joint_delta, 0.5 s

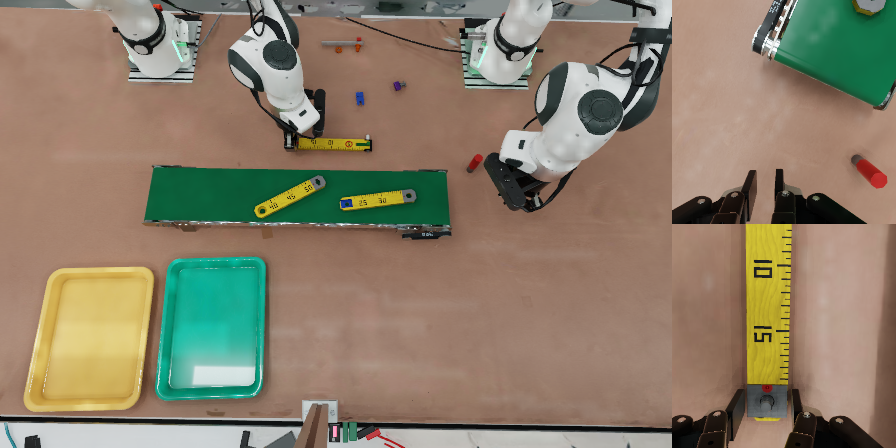R joints 67 21 -10 -134 5 155 -36, 278 -99 17, 0 0 -100, 100 0 0, 43. L joints -31 2 20 -134 -2 136 56, 499 428 162, -1 0 -100, -91 -41 1, 20. Camera 865 19 1036, -32 1 -95, -1 100 1

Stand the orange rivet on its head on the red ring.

R507498494501496498505500 L500500500500500500500501
